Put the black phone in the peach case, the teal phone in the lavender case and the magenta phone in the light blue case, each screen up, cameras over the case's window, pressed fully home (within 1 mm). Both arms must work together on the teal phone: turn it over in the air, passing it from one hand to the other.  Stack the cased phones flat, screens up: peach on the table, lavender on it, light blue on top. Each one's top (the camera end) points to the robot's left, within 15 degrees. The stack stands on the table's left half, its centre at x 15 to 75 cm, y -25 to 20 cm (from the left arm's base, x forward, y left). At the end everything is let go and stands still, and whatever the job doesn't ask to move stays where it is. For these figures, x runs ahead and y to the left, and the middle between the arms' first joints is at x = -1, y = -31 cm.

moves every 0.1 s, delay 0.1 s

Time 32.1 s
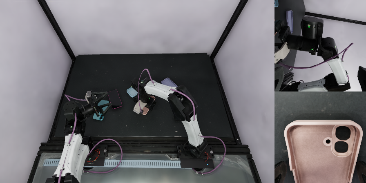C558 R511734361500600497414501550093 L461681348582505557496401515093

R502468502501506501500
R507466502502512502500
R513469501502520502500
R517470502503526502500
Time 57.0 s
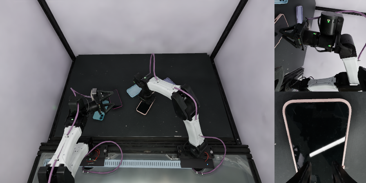C558 R513728369499600503586502448029 L467685351586519548512402518093

R543476505503512501540 L514511505505508517500
R546483504502513500540 L517508505506510517500
R548482507503515501526 L518508507506511517500
R547481509504515502521 L517511507505510518500
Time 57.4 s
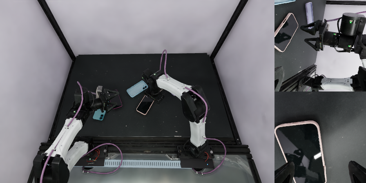C558 R524722370499600505580504441073 L471688352586530542525405516093

R544481509505514502508 L517509506506511517500
R545481510505514502500 L517508506506511518500
R545481510505514502500 L517509506506511518500
R544483509505514502500 L516510506505511517500
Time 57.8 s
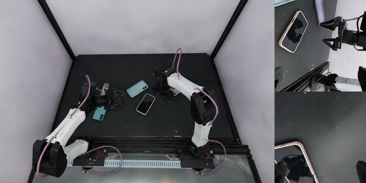C558 R538718372499600507571506430093 L476693355584543533541410512093

R545483508505514502500 L517510506505511517500
R545483508505514502500 L516510506504511518500
R543483507505513502500 L517509506504511517500
R544483508505513502500 L517509506504512517500
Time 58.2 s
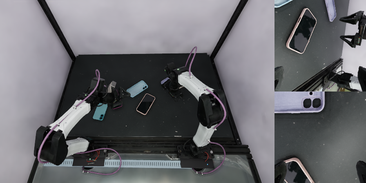C558 R551715375499599510560509421093 L481697357579556525557418506093

R545483507505513502500 L517511506504512518500
R541484506504512502500 L515510505504511517500
R535486504504509502500 L518512506504513519500
R528488502503507501500 L519513507504514521500
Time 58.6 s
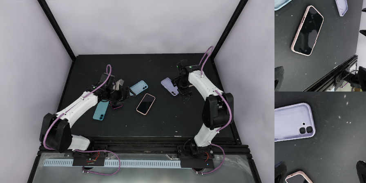C558 R567711378500599515545513412093 L487701360570570517571430498093

R516491500502503501500 L522515509503516523500
R508492499 L522517508503516525500
R504493499 L520518507503516526500
R502493499 L519518506503516526500
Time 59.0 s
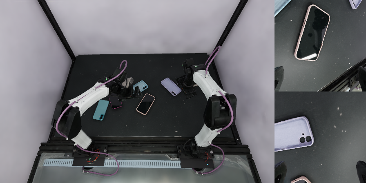C558 R571710379500599516540514410093 L495705364556582509583446485093

R502493499 L518518505502517526500
R502493499 L517518505502516527500
R502493499 L515518504501516527500
R502494500 L513517503501516526500
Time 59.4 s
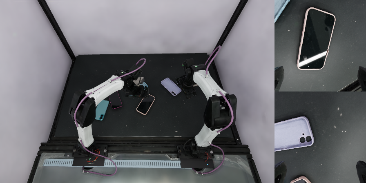C558 R572709379500599517541515410093 L504711368537593504590466471093

R500496500 L504512499500512520500
R499498500 L501510498500510519500
R498500501 L499507496499509517500
R498500501 L504504499500509516500
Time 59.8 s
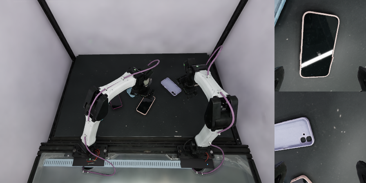C558 R572708378500598517541516410093 L509715371520598502590482461093

L502505496499508512500
L498505494498507511500
L496503494498506511500
L501501497499506510500
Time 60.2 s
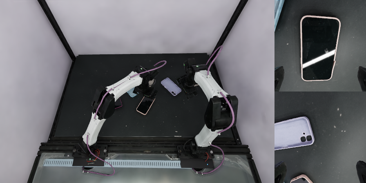C558 R572708378499598517541516410093 L511717372511599501589491456093

L503503497499507510500
L500504493499506509500
L498503493498506509500
L497502494499505508500
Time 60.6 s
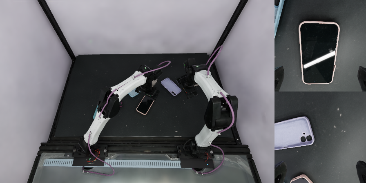C558 R572708378499598517541516410093 L514718373505600501588496452093

L498499495499504506500
L497500493499504505500
L496499492498503505500
L497498494499503504500
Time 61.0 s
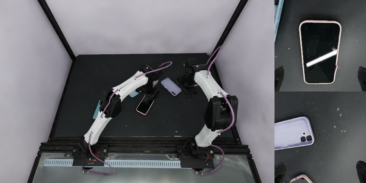C558 R572708378499598517541516410093 L514719373502600501587499451093

L498498494499503503500
L497499494499503503500
L498499494499502503500
L499499496
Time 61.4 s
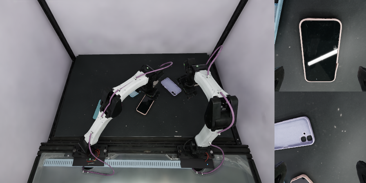C558 R572708379499598518541516410093 L513718372500600501586500450093

hold
hold
hold
hold
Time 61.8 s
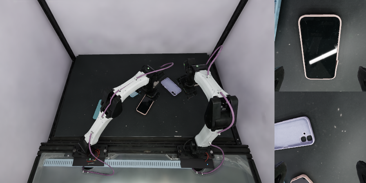C558 R572708379499598518541516410093 L513718372498600500586502449093

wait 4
L500504502
L501507502
L501519503
L501529504
L500529502
L500528503
